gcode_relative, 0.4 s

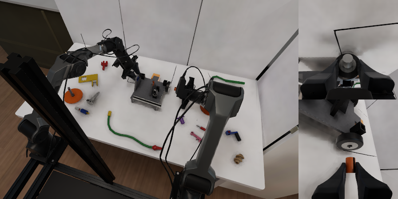R 457 -173 38, 55 65 -53, 74 -7 67, 20. L 483 72 43, 0 -47 -88, 100 -7 4, 38. Camera -159 -195 799, 55 16 -82, 29 -96 0

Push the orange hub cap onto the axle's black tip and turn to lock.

T1 G91 G1 X0.0 Y0.0 Z0.0 A0.0 B0.0 C0.0 S0.0
T2 G91 G1 X-0.3 Y-1.7 Z0.0 A0.0 B-0.3 C0.0 S0.0
